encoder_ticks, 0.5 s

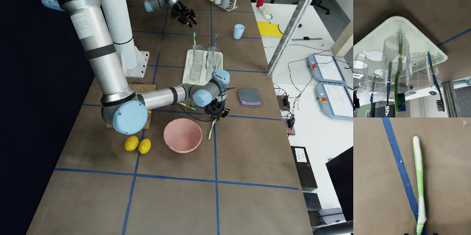R joints 53 -68 79 -68 118 -203, 591 -439 22, 7 -4 -100, -94 33 -8, 35. L joints -20 -96 -107 -163 -66 153, 435 187 214, 68 -57 -47, 67 74 7, 42. Camera 403 -1121 985, -3 57 -82, 100 7 1
2648,1274,2944,1271,3387,-257,35,1819,960,828,194,1292,3793,42

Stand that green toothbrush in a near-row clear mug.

2631,1392,2914,961,3311,-353,42,1819,960,828,194,1292,3793,42
